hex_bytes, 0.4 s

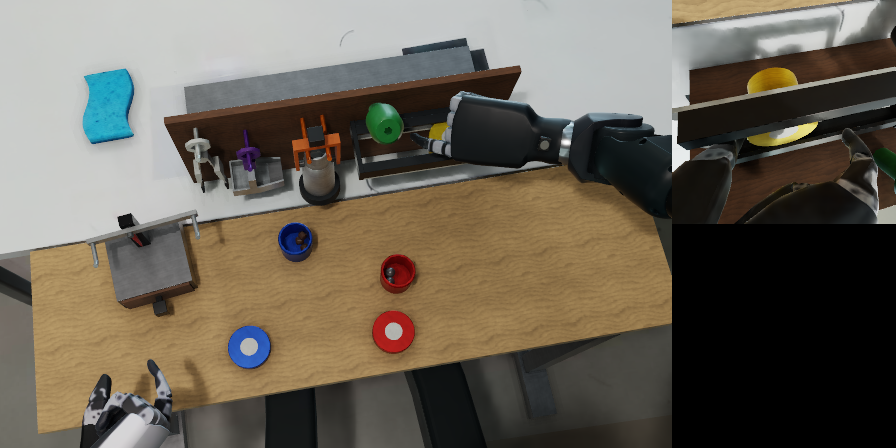R 152 892 414, -31 77 55, -95 -25 -18, 78, tips 6 80 176, 8 173 185, -6 95 121, -25 98 124, -43 98 120. L -241 860 97, -32 34 88, 94 3 33, 43, tips 4 110 164, 5 176 168, 14 112 108, 34 115 106, 51 120 104. Camera 1021, 0 95 31, 100 0 0

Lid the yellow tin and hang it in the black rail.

80C7F18127FE7FD7F61728008008008008008008008008008008008008008008008008008008008008007B0800800800800800800800800800800800800800800800
